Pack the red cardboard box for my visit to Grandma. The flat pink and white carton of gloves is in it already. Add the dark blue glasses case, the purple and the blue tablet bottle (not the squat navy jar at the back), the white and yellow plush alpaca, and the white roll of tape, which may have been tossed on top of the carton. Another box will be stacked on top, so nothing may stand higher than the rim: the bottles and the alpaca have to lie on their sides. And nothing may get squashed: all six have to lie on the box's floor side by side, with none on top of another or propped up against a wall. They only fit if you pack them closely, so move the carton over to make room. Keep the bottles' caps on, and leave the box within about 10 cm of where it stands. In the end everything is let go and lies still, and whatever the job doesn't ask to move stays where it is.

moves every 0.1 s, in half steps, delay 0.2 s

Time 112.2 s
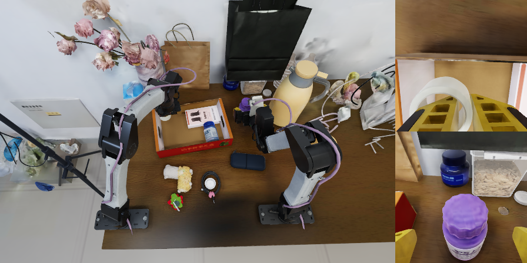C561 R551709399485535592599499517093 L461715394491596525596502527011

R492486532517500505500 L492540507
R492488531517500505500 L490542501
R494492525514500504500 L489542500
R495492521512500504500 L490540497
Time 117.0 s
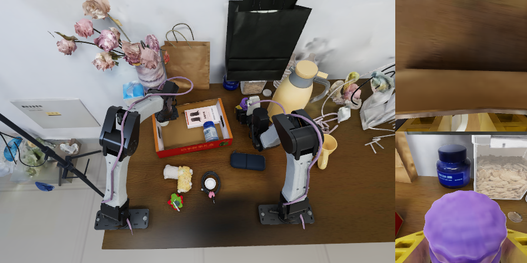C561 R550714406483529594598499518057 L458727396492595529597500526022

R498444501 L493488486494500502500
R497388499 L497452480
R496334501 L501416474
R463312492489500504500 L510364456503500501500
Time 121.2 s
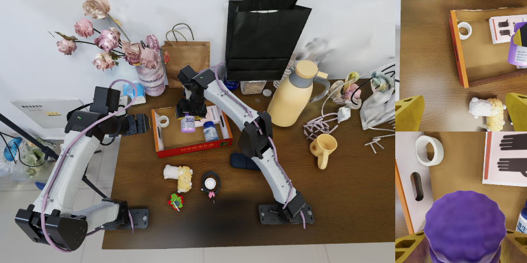C561 R484698377466594499592533520057 L440670351517586548597477505079

R502496495 L503492503
R503496497 L503492503
R503496497 L503492503
R503496497 L501492504
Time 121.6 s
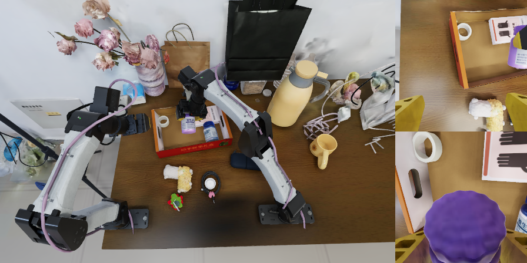C561 R484698376467594497592533519057 L440669352518586548597477505079

R503496497 L503492503
R503496497 L503492503
R501496497 L503492503
R501496497 L501492504
R501494497 L501492504
R502494499 L501494504
R500510494493498498500 L503494501
R497526491487496498500 L503494501
R493554486482494498500 L503494501
R493580479479492495500 L501494502
R495570480483494495500 L501494502
R493574479484492497500 L501494502
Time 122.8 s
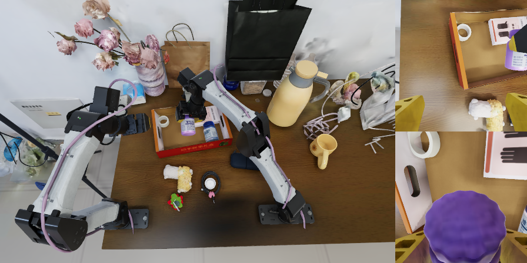C561 R484703374468594490593533518057 L440669352518586548597477505079

R488576479482490498500 L503494501
R494572477480488498500 L503494501
R504572475476488498500 L503494501
R521548482478490499500 L501494502
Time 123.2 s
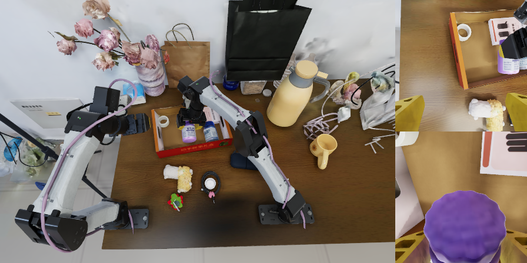C561 R484715372471594481593533518057 L440669352518586548597477505079

R532526489483490500500 L501494502
R532512495487494498500 L501494502
R534512494486494496500 L501494502
R530514489486494496500 L501494502
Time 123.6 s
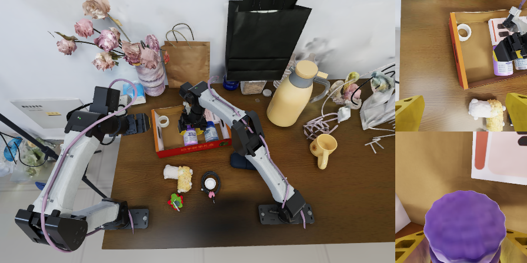C561 R486720372471592474592534519057 L440669352518586548597477505079

R527514486486492496500 L501494502
R526512489488494496500 L501496502
R522510490489496498500
R522510490490496497500
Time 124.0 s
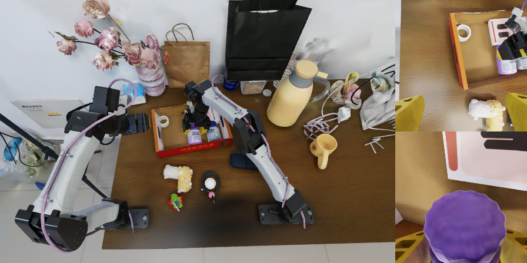C561 R490721372472592471592534519057 L440669352518585549597477505079

R523510492492496496500
R526512491492496496500
R521510488492498496500
R516504490495498498500
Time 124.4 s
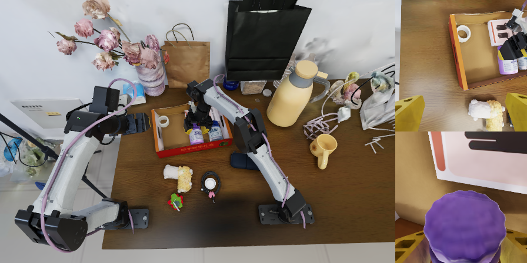C561 R492722372472591469592534519057 L441669352518585549597477505079

R510498492
R510498492501496496500
R510498492501496496500
R510498492498496494500
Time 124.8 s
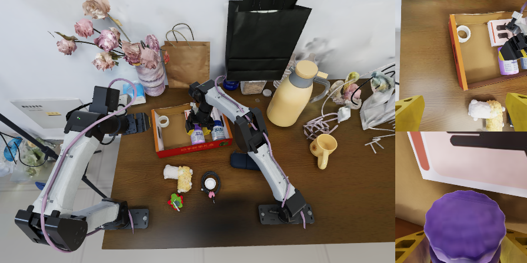C561 R493723372471590467592536517058 L441669352518585549597477505079

R510498492498496494500
R510498492498496494500
R508498493501496496500
R508498493499496496500
R508498493498496494500
R508498493498496494500
R508498493501496496500
R508500493499496496500
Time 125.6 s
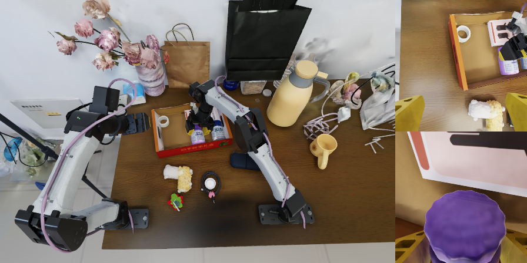C561 R493723372472590467592535518058 L441669352518585549597477505079

R507500491499496496500
R508498493
R508498493
R508498493499496496514
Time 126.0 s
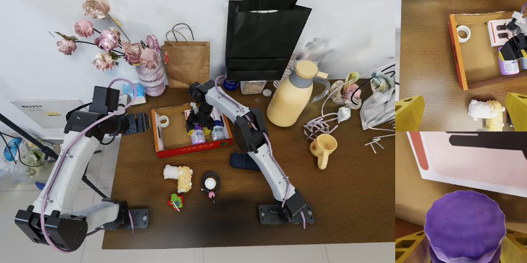C561 R493723372472590467592535518058 L441669352518585549597477505079

R508498493499496496510
R508498493
R508498493
R508498493
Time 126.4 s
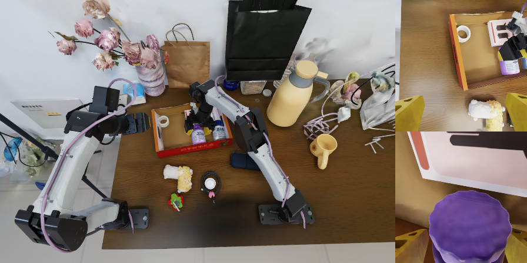C561 R493723372472590467592535518068 L441669352518585549597477505079

R506498494
R505498496
R506484498503500497500
R508470499508502497500
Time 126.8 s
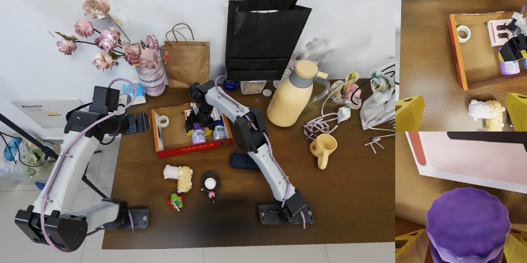C561 R494723371473590466592535519068 L441669352518585549597477505079

R511432500515504501500
R512396504525508504500
R508352510537510508500
R508330512543512508500
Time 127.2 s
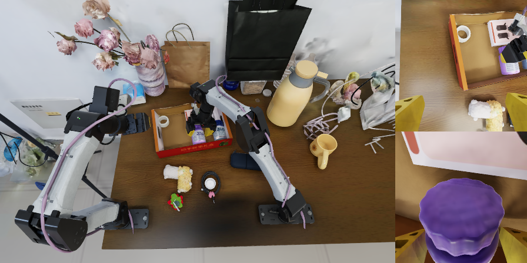C561 R496718370474591468592533519068 L441669352518585549597477505079

R537358491546492505500
R569396467544472499500
R593450446540450492508
R597478451542434494508
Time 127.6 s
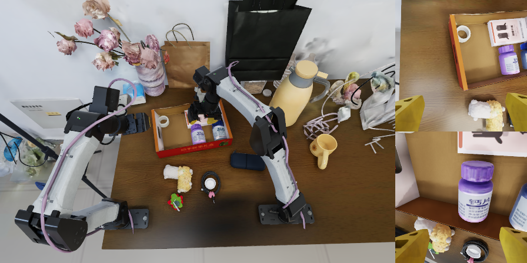C561 R501694368469594488591533527068 L441669352518585549597477505079

R597498455543426495509
R597504462544422499505
R594502465546420505507
R591498464546418509505
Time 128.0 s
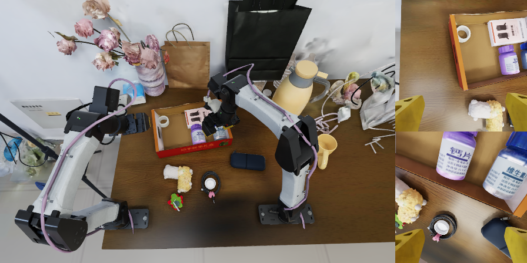C561 R518692355476597492578524558080 L441669352518585549597477505079

R589496462544418512507
R586498461543416514505
R583512458540416518507
R579526453536414519505
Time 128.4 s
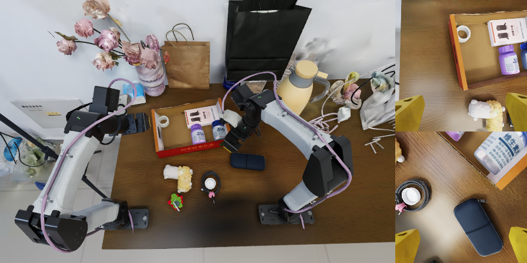C561 R533692347474596500554515583087 L441669352518585549597477505079

R551554465527430516500
R523574481522446514500
R497568499515464512500
R489550510512478511500
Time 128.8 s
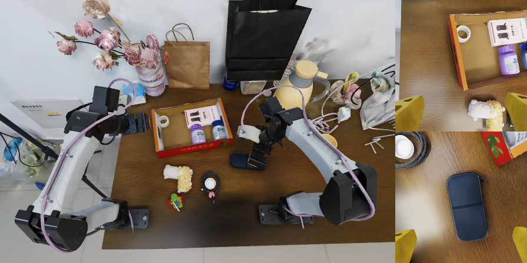C561 R548700338467594502520505598093 L441669352518585549597477505079

R487522517512488509500
R488510515507494508500
R490506508504498505500
R492506503
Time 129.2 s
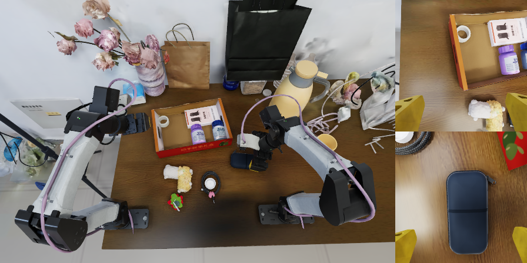C561 R547705339465593503511501599093 L441669352518585549597477505079

R494506500
R495506498
R495506498
R495506498
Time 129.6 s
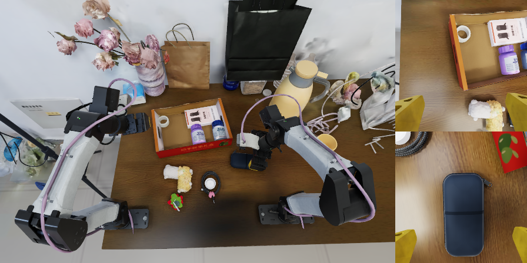C561 R547705340464593505511499599093 L441669352518585549597477505079

R495508498
R495506498
R495506498
R495506498
R495506498
R497522499
R499538498
R504562499
R504566505
R502554512
R497544516506502504500
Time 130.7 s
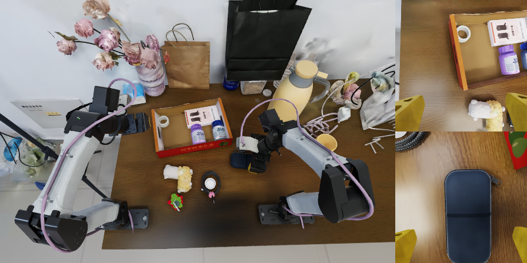C561 R548713337464593501511503599093 L441669352518585549597477505079

R495536517508502504500
R496534512506502504500
R497530510
R497524510
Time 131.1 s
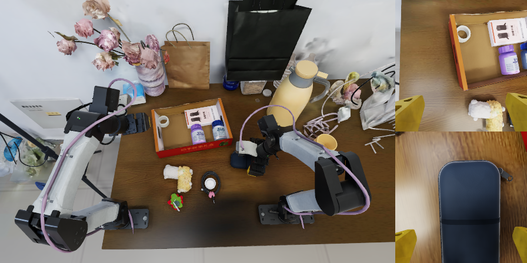C561 R548720338464593502511502599093 L441669352518585549597477505079

R497520510
R496518508
R498518505
R499520503
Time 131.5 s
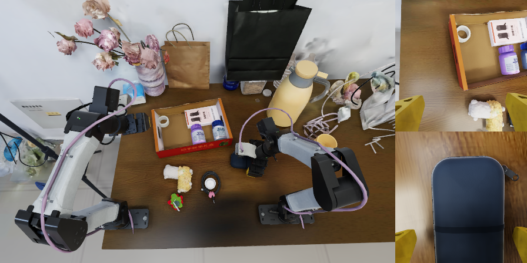C561 R548724339463593504511501599093 L441669352518585549597477505079

R499516503
R499510503
R499504503
hold
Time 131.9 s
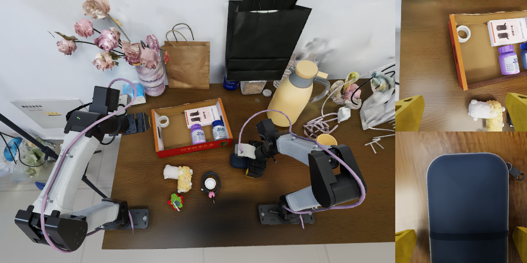C561 R548726339463593504511500599093 L441669352518585549597477505079

hold
hold
hold
hold
hold
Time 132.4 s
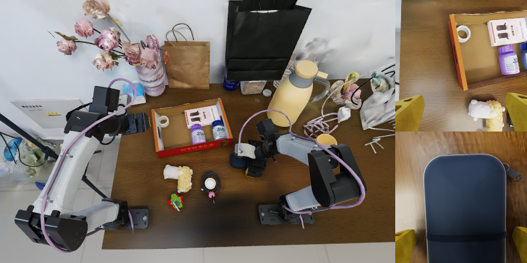C561 R548726339463593504511500599093 L441669352518585549597477505079

hold
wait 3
R500500500500500500495
R500500500500500500495
R500500500500500500494
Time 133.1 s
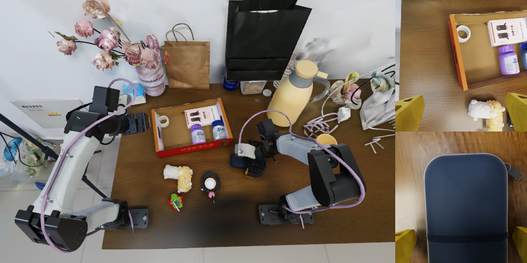C561 R548726339463593504512500599091 L441669352518585549597477505079

R500500500500500500494
R500500500500500500494
R500500500500500500494
R500500500500500500494
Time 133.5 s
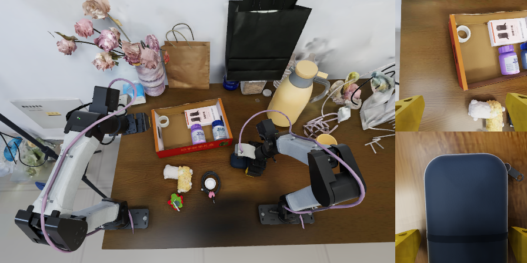C561 R548726339462593504512500599082 L441669352518585549597477505079

R500500500500500500494
R500500500500500500494
R500500500500500500494
R500500500500500500494
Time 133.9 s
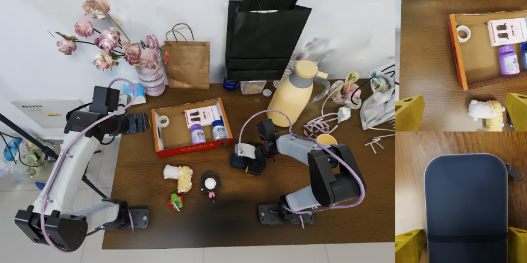C561 R548726339462593504512500599073 L441669352518585549597477505079

R500500500500500500494
R500500500499500498494
R500500500499500498494
R500500500499500498495
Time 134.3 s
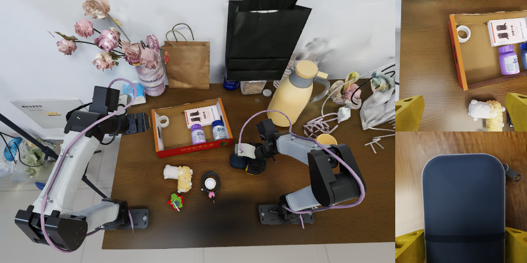C561 R548726339462593504512500599068 L441669352518585549597477505079

R500500500499500498495
R500474500499500498507
R502446499
R501394502
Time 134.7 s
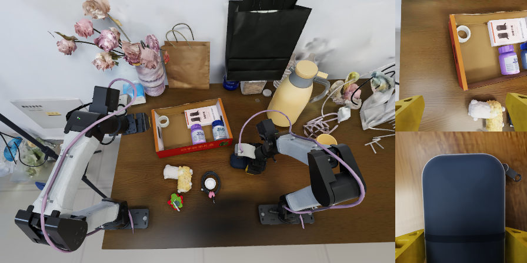C561 R548726339462593504512501599068 L441669352518585549597477505079

R498350507
R475334513504498505500
R456342507499498509500
R413390507493494517500
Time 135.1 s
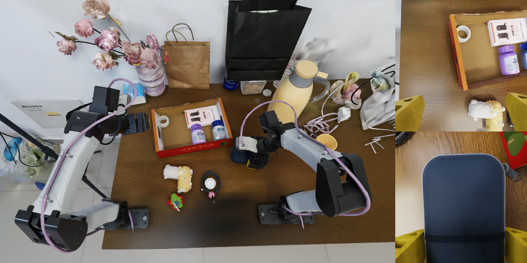C561 R546707343461592508512496599068 L441669352518585549597477505079

R380426515490492525500
R355458528490492531500
R344466544496496536500
R334460559504496541500
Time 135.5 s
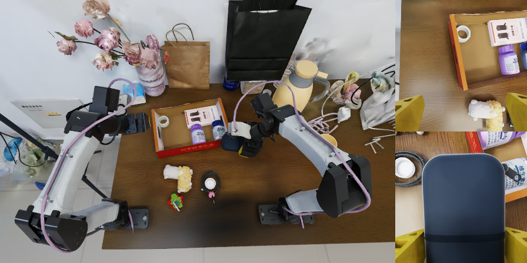C561 R531695346454589501506501600068 L441669352518585549597477505079

R327450569507496544500
R323444575510496547500
R323444575508496548500
R323442571508494548500
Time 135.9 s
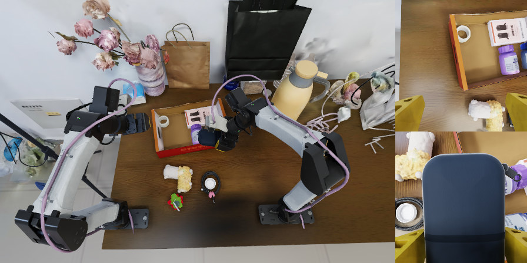C561 R510694352443582498503505600068 L441669352518585549597477505079

R323440569509494550500
R328448565508494546500
R335456560506492542500
R376488546507494527500
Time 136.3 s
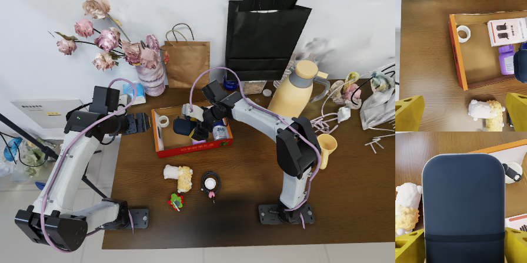C561 R482692363428569496499504600068 L441669352518585549597477505079

R419518529507496513500
R458524513508498504500
R472514512510498503500
R476490517513500506500
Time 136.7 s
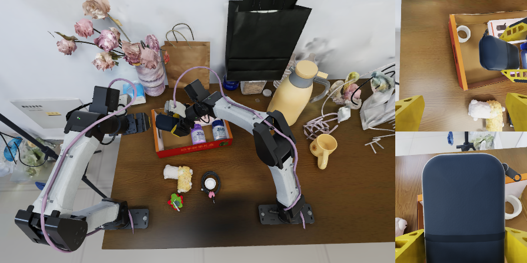C561 R469699367425566493496507600068 L441669352518585549597477505079

R478476516513500508500
R480474516513500508500
R479474514513500508500
R479474514513500508500
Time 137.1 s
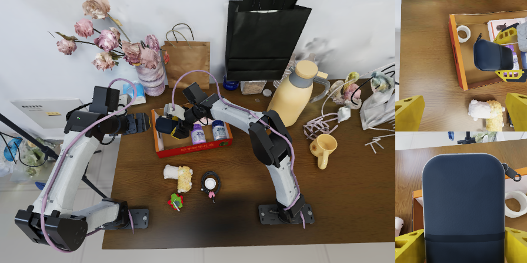C561 R468701368426567493496507600068 L441669352518585549597477505079

R479474514513500508500
R479474514513498508500
R481474513512498509500
R482476510511498507500
R484478510509500507500
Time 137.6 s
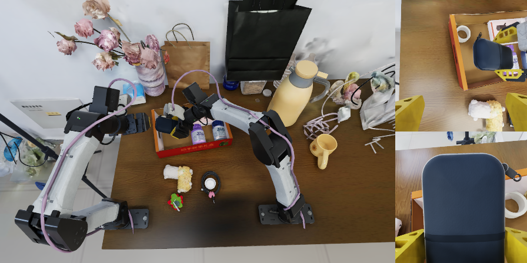C561 R468700368425566494496505600068 L441669352518585549597477505079

R484480510508500506500
R486480509508500506500
R486480509508498506500
R486480509508498506500
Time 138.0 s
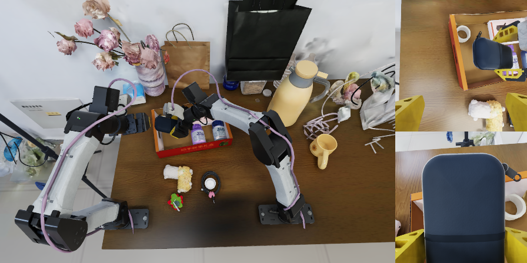C561 R467700368425566494496505600068 L441669352518585549597477505079

R486480509508498506500
R488482508508500506500
R487484507508500506500
R488484508506500504500
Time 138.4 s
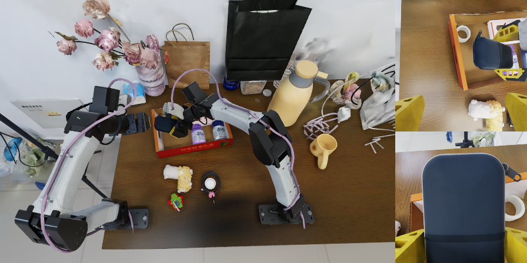C561 R467699369425566495496504600068 L441669352518585549597477505079

R489484506506498504500
R489484506506498504500
R489484506506498504500
R489486506506500504500
R489486506506500504500
R489486506506498504500
R489486506506498504500
R489486506506498504500
R489486506506500504500
R489486506506500504500
R490500508506498504500
R490514508506498504500
R491544510506498504500
R493572509506498504500
R501588508504498499500
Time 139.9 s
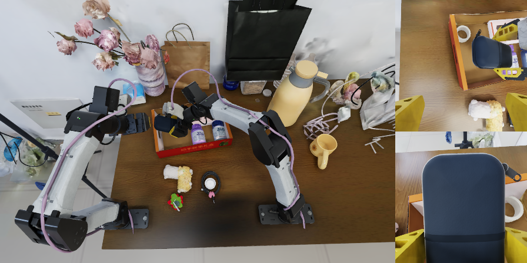C561 R467700369424565495496503600068 L441669352518585549597477505079

R505584513505498496500
R501548515508498499500
R512524517511496490500
R523514517512496479500
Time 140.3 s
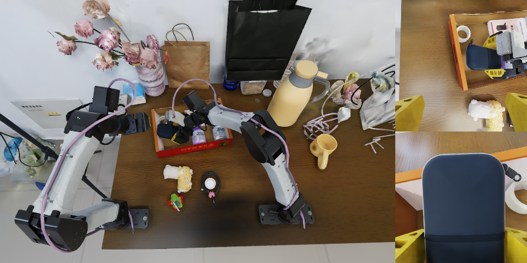C561 R468715368427568493496506600068 L441669352518585549597477505079

R523510517510498480500
R524516515508498469500
R527524510508498463500
R522524509507498466500
